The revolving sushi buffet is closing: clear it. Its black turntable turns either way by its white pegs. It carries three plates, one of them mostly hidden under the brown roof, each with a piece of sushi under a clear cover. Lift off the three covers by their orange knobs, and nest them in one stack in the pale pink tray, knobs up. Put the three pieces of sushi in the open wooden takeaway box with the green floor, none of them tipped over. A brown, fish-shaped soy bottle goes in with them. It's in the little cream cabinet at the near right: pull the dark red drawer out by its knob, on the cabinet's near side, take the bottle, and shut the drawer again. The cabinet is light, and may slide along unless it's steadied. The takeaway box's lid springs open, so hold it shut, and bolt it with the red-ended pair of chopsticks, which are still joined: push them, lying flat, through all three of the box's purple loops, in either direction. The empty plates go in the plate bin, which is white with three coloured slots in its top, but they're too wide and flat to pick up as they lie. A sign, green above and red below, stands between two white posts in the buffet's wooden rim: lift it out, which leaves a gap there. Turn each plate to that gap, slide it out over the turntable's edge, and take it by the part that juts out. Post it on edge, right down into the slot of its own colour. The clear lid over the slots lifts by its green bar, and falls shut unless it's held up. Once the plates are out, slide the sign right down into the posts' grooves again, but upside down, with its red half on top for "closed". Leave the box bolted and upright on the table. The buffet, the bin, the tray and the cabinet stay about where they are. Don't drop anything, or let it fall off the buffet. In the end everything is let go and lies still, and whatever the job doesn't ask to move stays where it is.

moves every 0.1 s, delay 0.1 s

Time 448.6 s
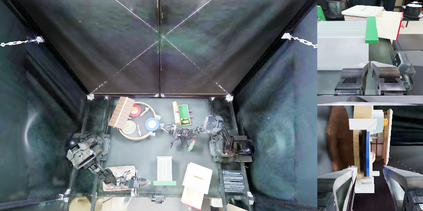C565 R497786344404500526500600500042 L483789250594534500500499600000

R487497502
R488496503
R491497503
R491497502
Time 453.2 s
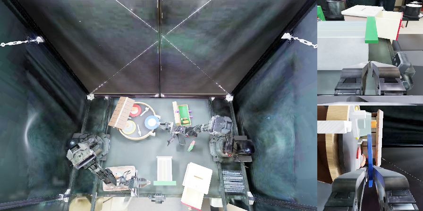C565 R493775344403501525501600499005 L483789249594534499501500600000

R521492480497497492496 L526499500
R525489475495497487496 L528491501500499498500
R528490472494497483496 L526483501
R528493474494497482496 L517472501501499496500
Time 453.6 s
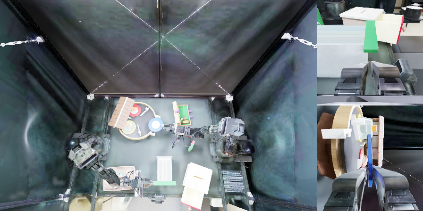C565 R502770336404517522516599494005 L491786250594533500500499600000

R526495476494497482496 L511460501500499494500
R520497481496498485496 L508460501499499494500
R520498482497498485496 L507457505499500493500
R521498480496498484496 L506455508499500493500
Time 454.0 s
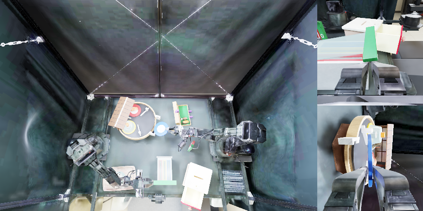C565 R509767330407532519531595490005 L492776250596529500500499600000

R519499482497498485496 L505461510499499494500
R521498480497498483496 L504464516500499494500
R523495478497498481496 L503464520500499494500
R514494484498499487496 L503475517500499495500
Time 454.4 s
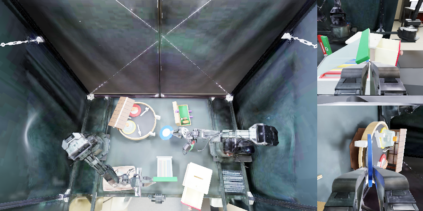C565 R518766323415551515549586486005 L492763253598522499501500600000

R514492482499498487496 L504475520501499495500
R518490480500498484496 L503474524501499495500
R524488475500497481496 L504469532501499494500
R525487474500497480496 L503471535501499493500
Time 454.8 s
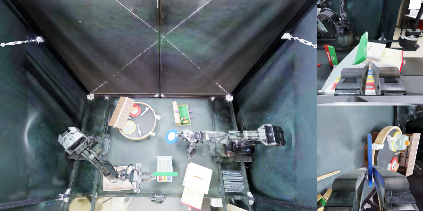C565 R528763315427568512566574486005 L493752261599515499501501600000

R522488472501497480496 L503476533501499494500
R519489469501496480496 L502481530501499495500
R512490465503494480496 L503487522501499496500
R507492463504493481496 L503494515
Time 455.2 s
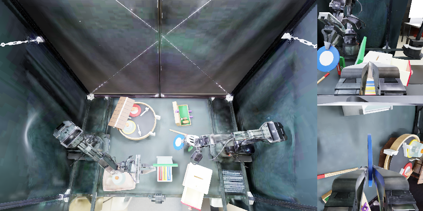C565 R536759304444582510582557490005 L493745270600509500500500600000

R502495460506493480496 L503498507
R500496459506493480496 L502500504
R499496458508493481496 L503501503
R499496458509494482496 L503503503
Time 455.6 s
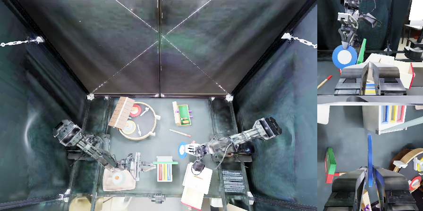C565 R538757292460591511591540498005 L493745271600508500500500600000

R499496457510494483496 L503502504
R499496457511495484496 L503503503
R498496458512497485496 L502502502
R497497459513498486496 L501502501
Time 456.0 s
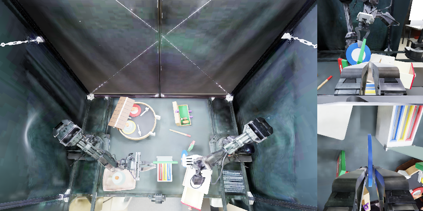C565 R539755277479595522598520506005 L493745272600508500500500600000

R490496461511498489496 L501502500
R484496463508499492496
R476497468505500496496
R470498471503501498496
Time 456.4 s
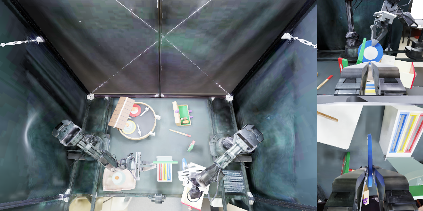C565 R533753265486595529599512508005 L493745272600509500500500600000

R465501479502503499496
R465503486501504499496
R474504493501503499496
R478506501501503499496
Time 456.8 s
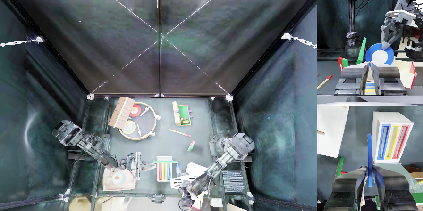C565 R525753260487594530599512504005 L493745272600509500500500600000

R480508503501502499496
R481508504501502499496
R483508504501502499496
R486507502
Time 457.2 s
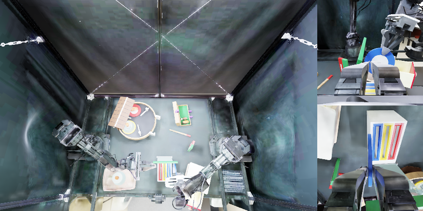C565 R519756262489594531599511500005 L493745272600509500500500600000

R489507502
R490506502
R490507503
R490507503
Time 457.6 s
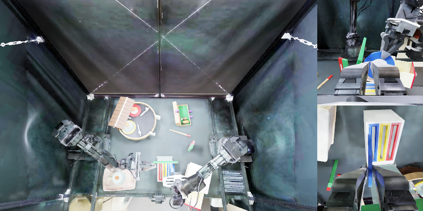C565 R517758262489594531599512500005 L493745272600509500500500600000

R490507503501500499496
R492505502
R494503502
R495501501
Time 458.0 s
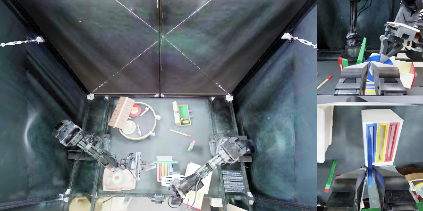C565 R516759263490594531599511499005 L493745272600509500500500600000

R496500500
R496501501
R496501501
R497501501
R498501501
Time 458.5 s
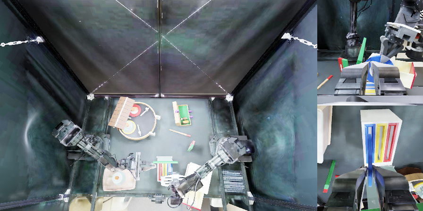C565 R515759263490594531599511499005 L493745272600509500500500600000

hold
hold
hold
hold
